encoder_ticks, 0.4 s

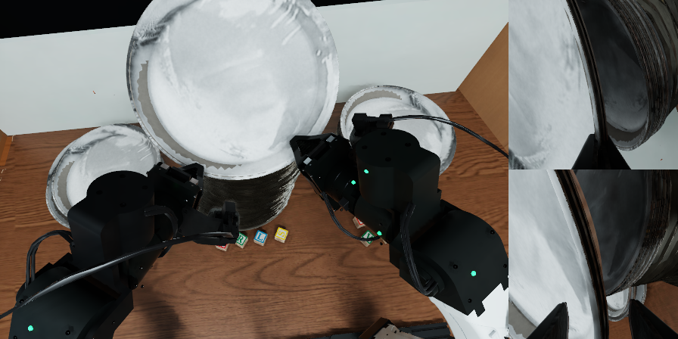R joints 31 79 119 -65 3 75, 299 -79 491, 81 40 -43, -23 -46 -86, 38. L joints -35 78 119 -67 -7 99, 283 86 490, 81 -38 -44, -30 38 -87, 4. Camera 54 11 912, 46 -3 -89, -10 -99 -2
2397,2943,3399,1314,2079,2896,38,1653,2932,3398,1283,1968,3171,4

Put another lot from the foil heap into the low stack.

2400,2938,3392,1321,2082,2894,1,1653,2932,3398,1284,1967,3171,0
